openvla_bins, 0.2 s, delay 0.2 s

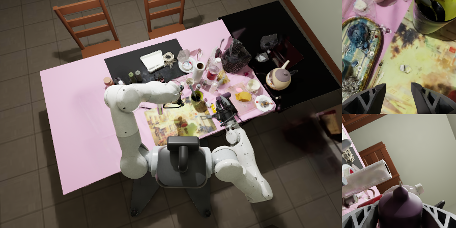R 312 -97 1143, -35 -91 24, 42 -38 -82, 38. L 36 -90 1188, 19 9 98, 73 65 -20, 28. Camera 1272, 1 -31 -95

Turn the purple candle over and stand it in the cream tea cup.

162 125 134 106 96 164 64 129 134 149 127 125 127 90
